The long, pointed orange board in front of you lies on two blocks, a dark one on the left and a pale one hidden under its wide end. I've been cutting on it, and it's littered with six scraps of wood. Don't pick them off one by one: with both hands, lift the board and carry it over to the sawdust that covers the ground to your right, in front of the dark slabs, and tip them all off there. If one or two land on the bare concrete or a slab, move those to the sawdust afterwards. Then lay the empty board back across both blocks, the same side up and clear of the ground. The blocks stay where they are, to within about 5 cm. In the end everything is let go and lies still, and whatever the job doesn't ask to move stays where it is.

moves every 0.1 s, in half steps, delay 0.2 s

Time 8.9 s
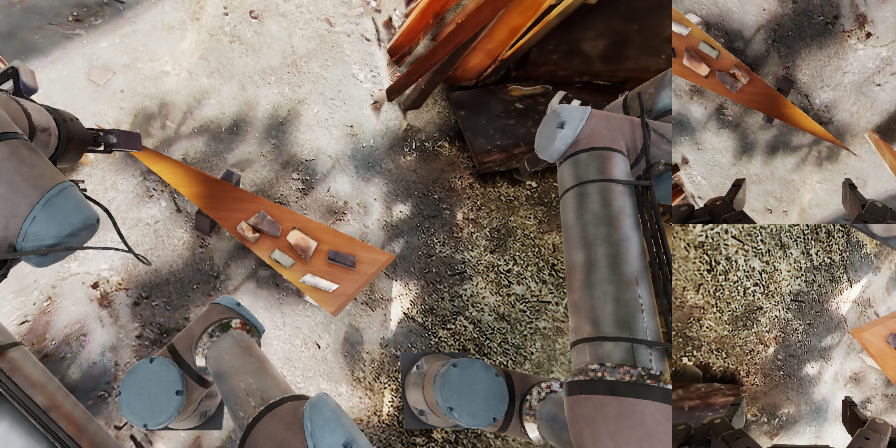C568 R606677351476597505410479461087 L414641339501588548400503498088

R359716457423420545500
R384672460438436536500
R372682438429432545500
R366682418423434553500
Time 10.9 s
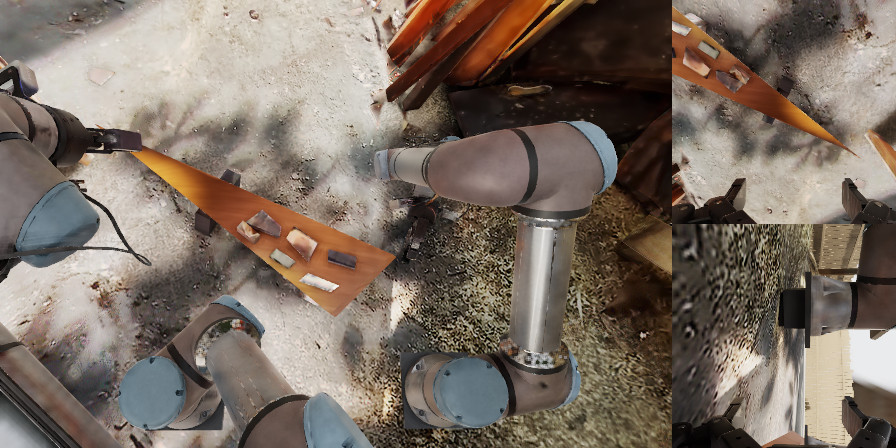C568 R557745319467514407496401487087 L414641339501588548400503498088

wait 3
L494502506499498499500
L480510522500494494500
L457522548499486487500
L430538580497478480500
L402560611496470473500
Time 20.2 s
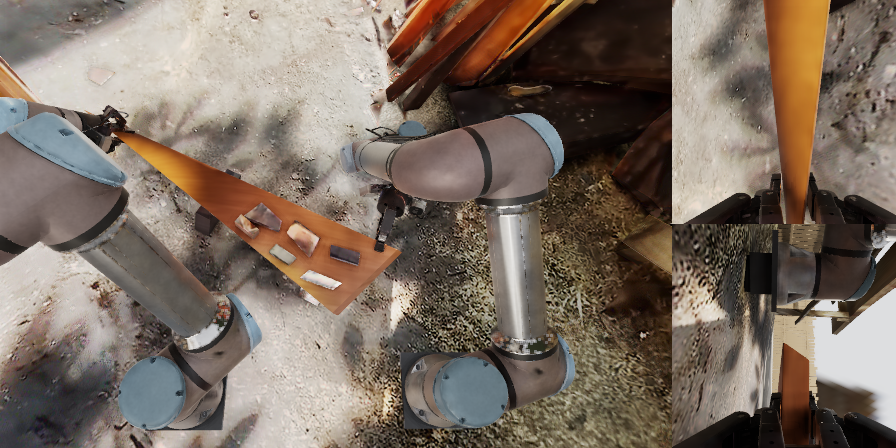C568 R538735325468495405503400504025 L370731405527585546454553429026

R524478502507500501490 L523452495508500500490
R525478503507500501490 L523454495507498501490
R527480504507500501490 L524454493507498501490
R530480504507498501490 L526454492507498501490
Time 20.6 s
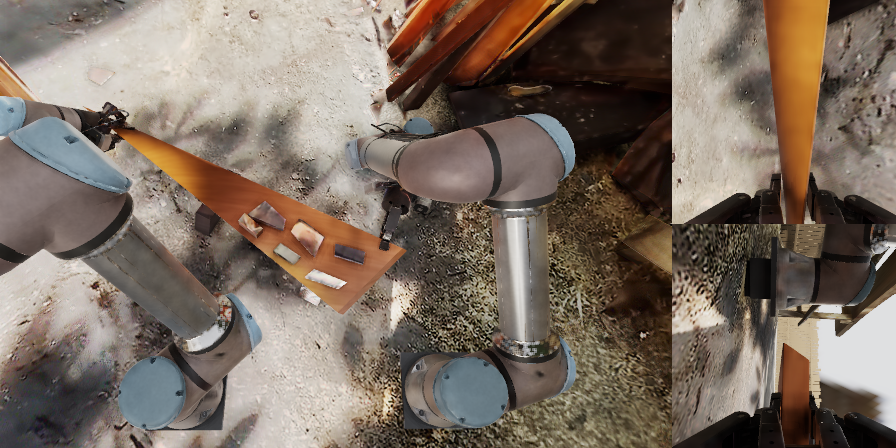C568 R541733325469498405504400501025 L373725404526583549454555431026

R531480506507498501490 L526454492507498501490
R532480507507498501490 L527454490507498501490
R532480507507498501490 L527454490507498501490
R531482509506498503490 L527454490507498501490
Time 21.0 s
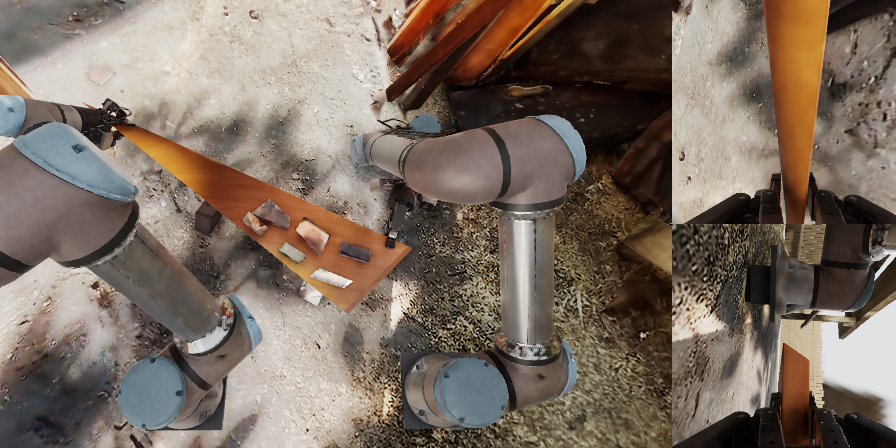C568 R544730326469500405504400499025 L375720403525582551454557432026

R531482509506498503490 L524456490507498501490
R531484512506498503490 L524456490507498501490
R534482512 L526456489506496503490
R535482513504496501490 L527456487506496503490
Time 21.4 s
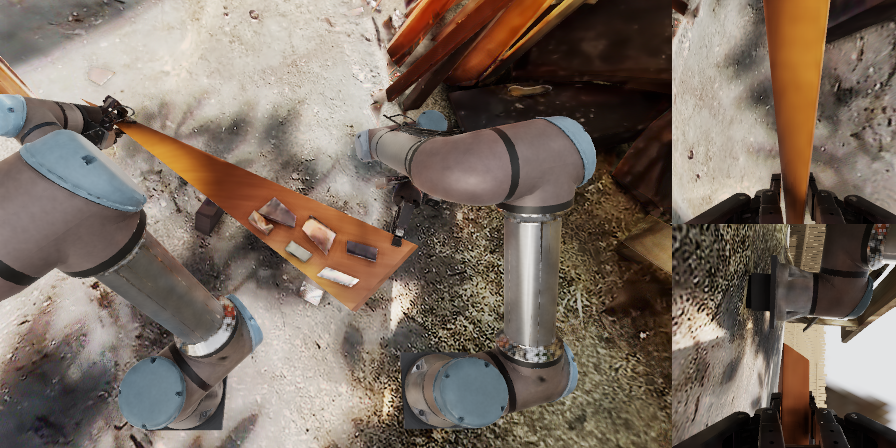C568 R548729327470502405505400496025 L378715402524581553454558432026

R535484513504496501490 L527456487506496503490
R537484514506496503490 L528458486506496503490
R537484514506496503490 L528458486506496503490
R537484514504496504490 L528458486506496503490
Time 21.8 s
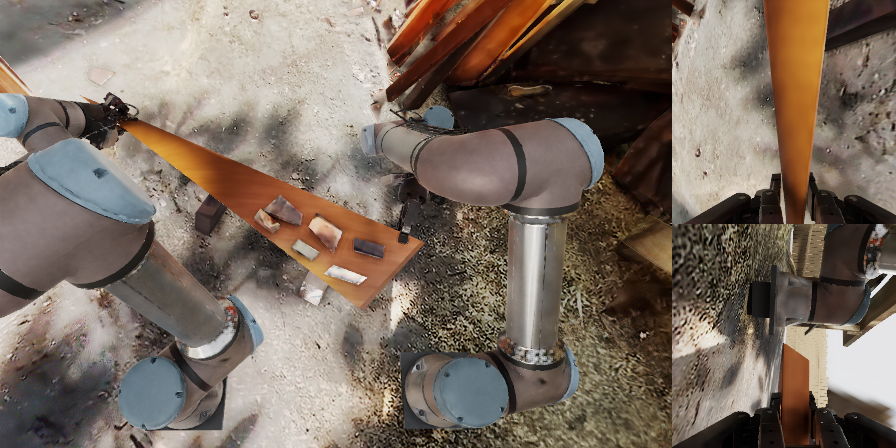C568 R552727328472504404506400495025 L381710400522580555455559433026

R535484513504496504490 L527458487506496503490
R537486514504496504490 L528460486506496503490
R537486514504496504490 L528460486504496504490
R538486516503496503490 L530460485504496504490
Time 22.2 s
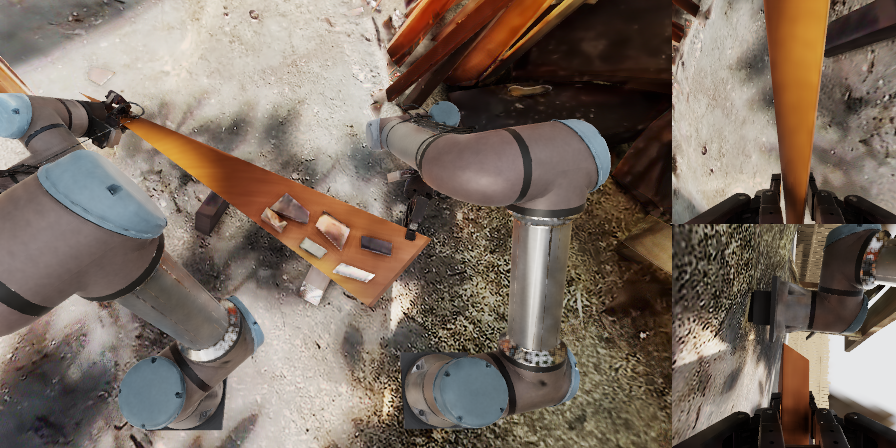C568 R556726330473505404507401493025 L385706399520580557455559433026

R539486517503496503490 L530462482504496504490
R539488517503496503490 L530462482504494504490
R539488517503496503490 L530462482504494504490
R539490517503494503490 L530462482504494504490
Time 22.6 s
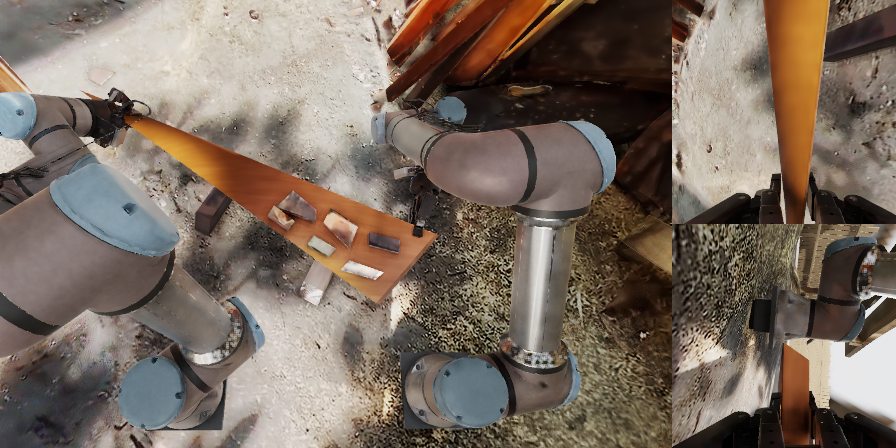C568 R561725332475506403509401491025 L388701397518579559456560433026

R538490516501494504490 L530464482503496503490
R538492516501494504490 L530464482503496503490
R538492516501494504490 L531464480503496503490
R538492516501494504490 L533466479504494504490
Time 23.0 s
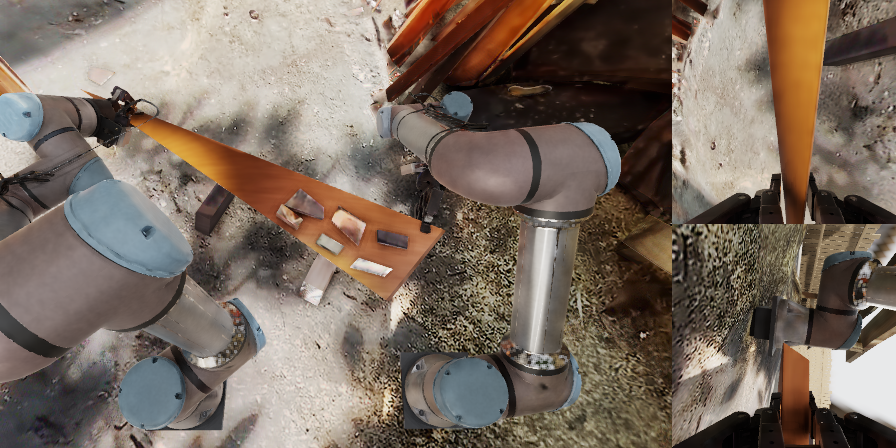C568 R565724334477507403510401490025 L391697395515579560456560433026

R539492517501494504490 L533466479504494504490
R539494517501494504490 L533466479504494504490
R539494517501496504490 L533466479504494504490
R539494517501496504490 L534466478503494503490
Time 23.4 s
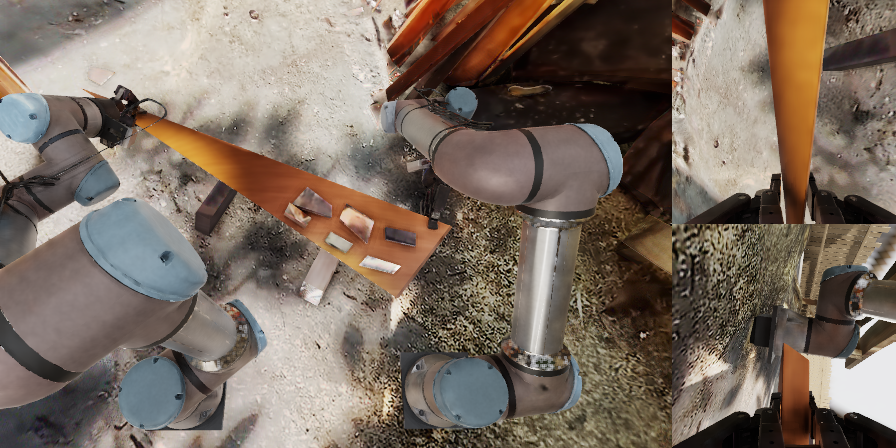C568 R570723336480508402512401490025 L395693393513578561457560432026

R538494516501496504490 L531466478503494503490
R537494514501494504490 L531468478503494503490
R537494514501494504490 L533468476503494503490
R538494513501494504490 L533470476503494503490
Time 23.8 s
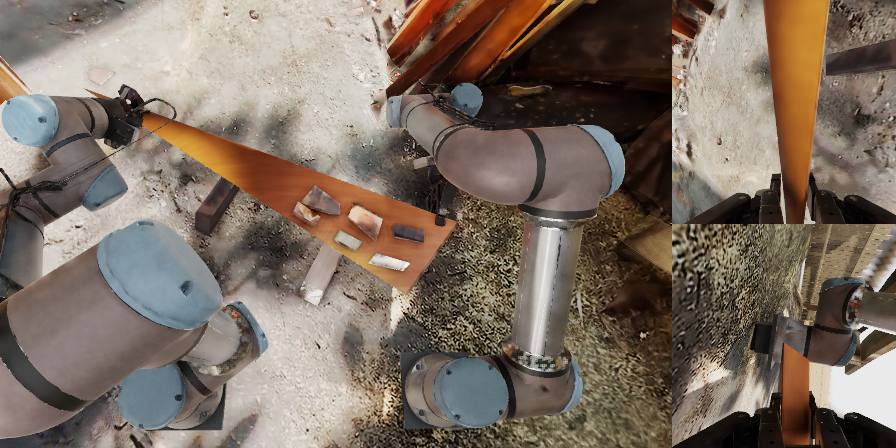C568 R574723339482508402514402489025 L399689390510578562458560432026

R538494513501494504490 L534470475501494504490
R538494513501494504490 L534470475501494504490
R537494514501494504490 L533470473501494504490
R537494514500494503490 L533470473501494504490
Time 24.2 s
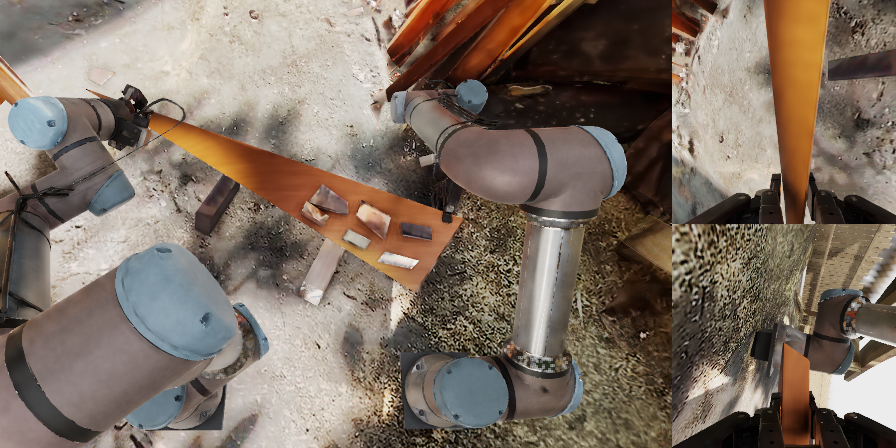C568 R579722340484509402516402488025 L403686387507577563459560431026

R535496513500494503490 L531472475503496503490
R535496513500494503490 L533472473503496503490
R535496510500494503490 L533474473503496503490
R535496510500494503490 L533472473503494503490
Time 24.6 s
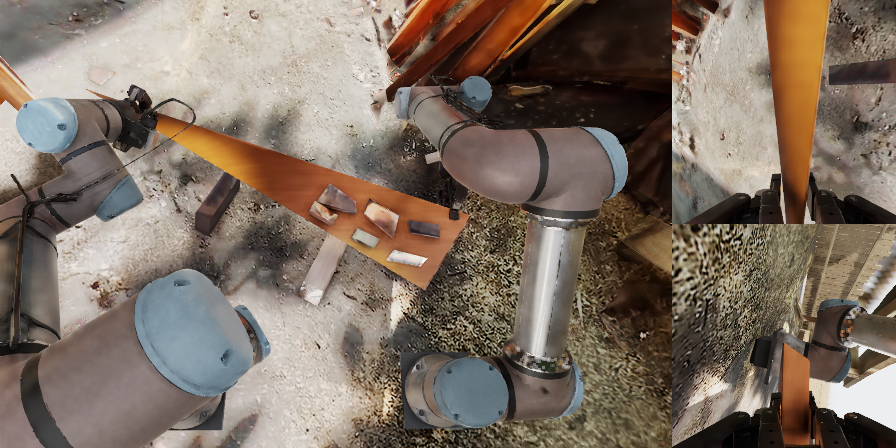C568 R583722342487510401517402488025 L406683384504577563460559430026

R535496510499494504490 L533474471501494504490
R535496510500494506490 L533472471501494504490
R535496510500494506490 L533474471501494504490
R534496509500494506490 L533474471501494504490
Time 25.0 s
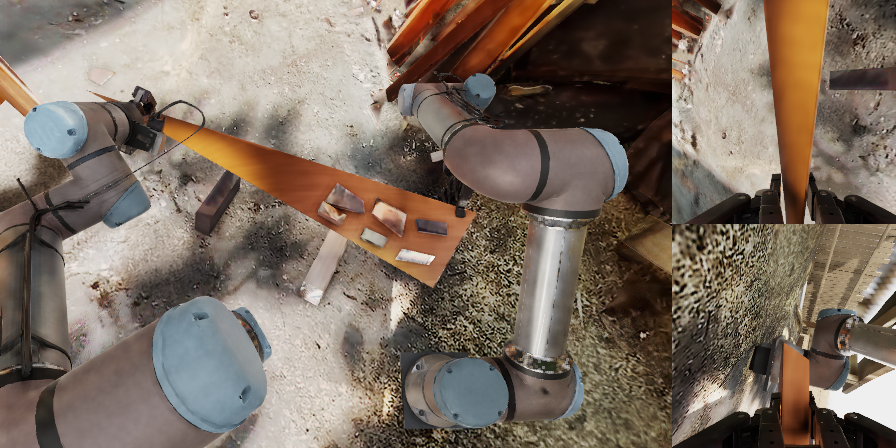C568 R587722344489510401519403488025 L410679381502577564460559430025

R534494509500496503490 L531476472503494503490
R532496507500496503490 L531476472503494503490
R532496507500496503490 L531476469503494503490
R531496506500494503490 L531476469501494504490
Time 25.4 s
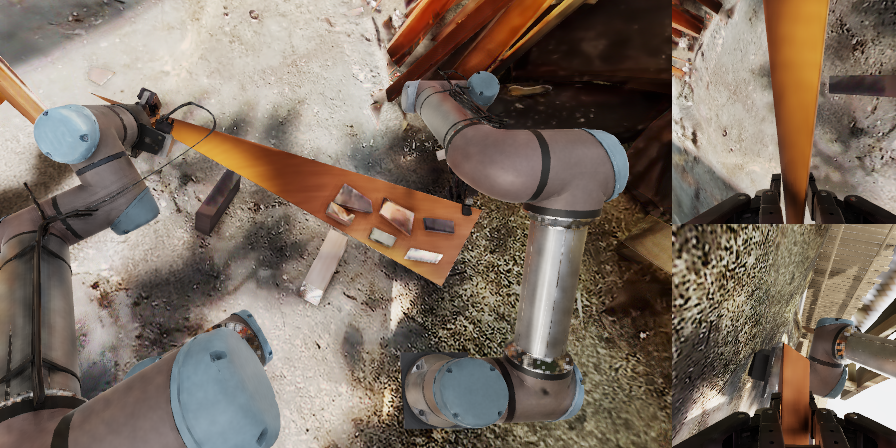C568 R591722345491510401521403488025 L414676378499577564461559429025

R531496506499494504490 L531474469501494504490
R531496506499494504490 L531474469501496504490
R531496506499494504490 L533476468501496504490
R531496506500494503490 L533476468501496504490
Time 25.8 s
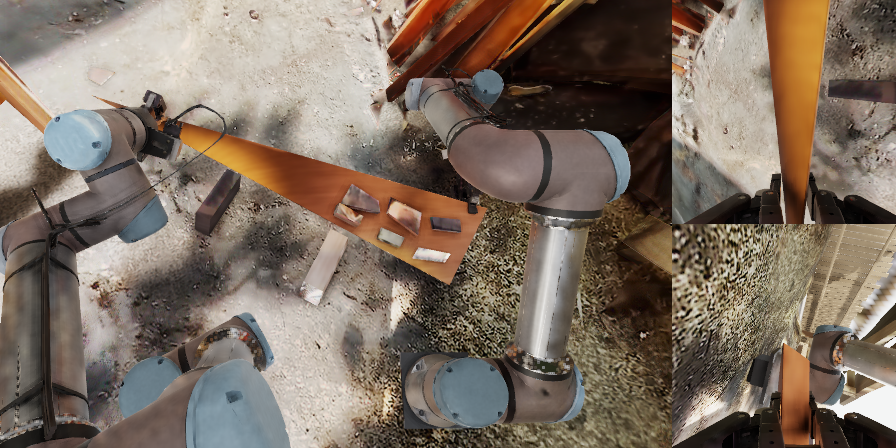C568 R595721346494510401523403488025 L417674374496576565462559428025

R531496506500494503490 L531478469501496504490
R530498504501494504490 L531478469503494503490
R530498504501494504490 L531478469501494501490
R528498503499494504490 L530478468501494501490
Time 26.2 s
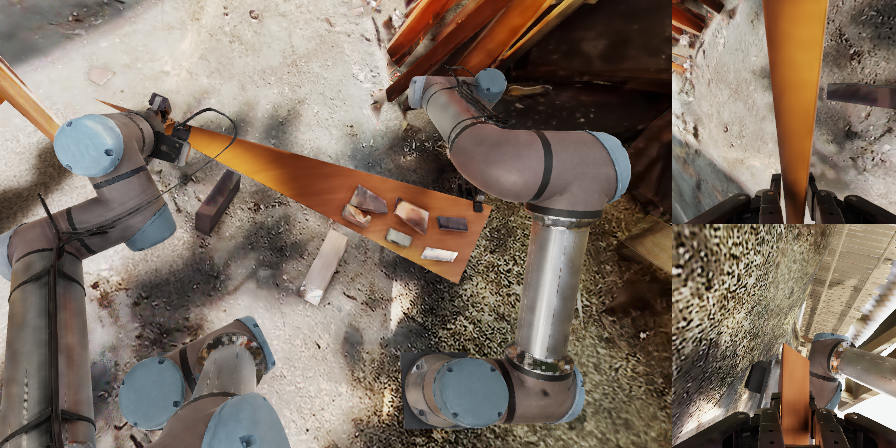C568 R598721347496511401524404489025 L421671370493576565463558428025

R528498503499494504490 L531476466500494503490
R528498503499494504490 L531476466501494504490
R528496503499494504490 L531476466501494504490
R528496503499496504490 L531478466501494504490
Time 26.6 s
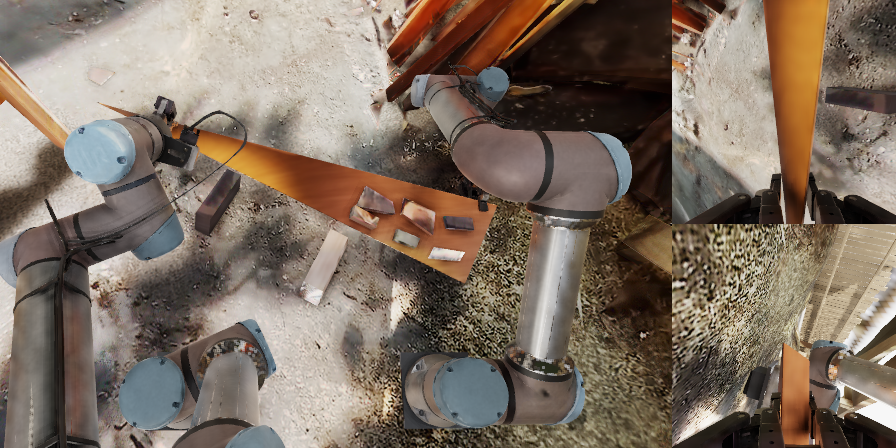C568 R602721348499511401526404489025 L425668367491576565464558427025

R528496503500496503490 L530478468
R527496502499496504490 L530478468501496504490
R527498502499494504490 L530478468500496503490
R525498500499494504490 L530478468501496504490
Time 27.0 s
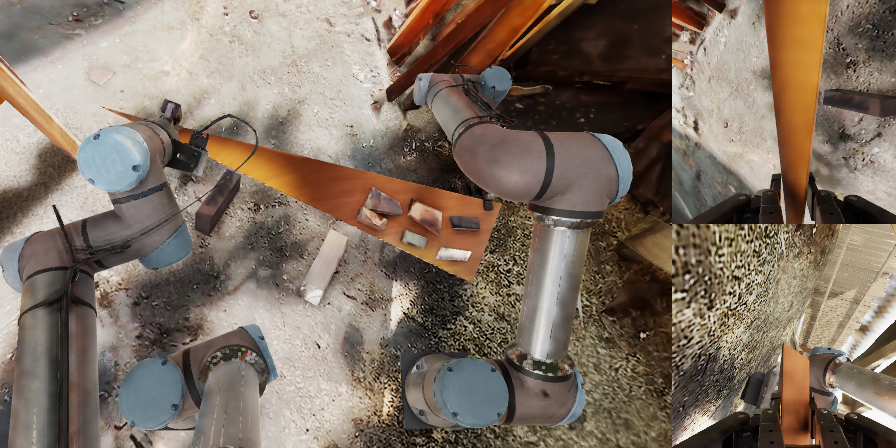C568 R605721348500511401528404489025 L428665363488575565465558426025

R525498500499494504490 L530478468501494504490
R524498502499494504490 L530478468501494504490
R524498502499494504490 L530476468501494504490
R524498502499494504490 L530476468501494504490
